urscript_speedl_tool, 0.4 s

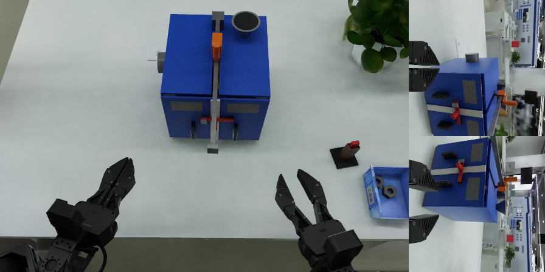R 179 701 258, -25 21 94, 97 0 26, 38. L -179 687 285, 29 26 92, 95 0 -30, 4. Camera 871, -1 89 46, 100 1 0

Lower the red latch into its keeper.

halt
